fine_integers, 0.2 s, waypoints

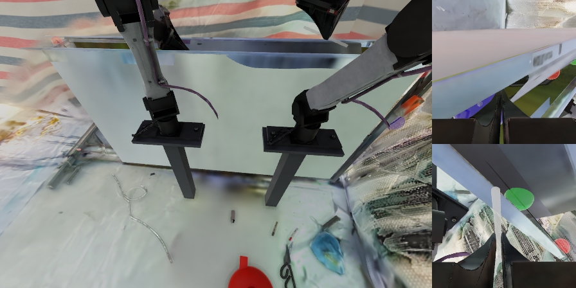R 140 -218 723, 35 -10 -93, 73 -60 34, 5. L 241 181 638, 48 -68 -55, 0 -63 78, 0. Camera -399 -2 892, 64 10 -76, 11 -99 -4
13999,-21812,72276,25735,12600,4045,523,24136,18108,63796,21941,2698,5649,0

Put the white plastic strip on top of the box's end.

17701,-28167,73311,26665,9119,2826,0,23974,17333,64872,21570,2556,5106,0
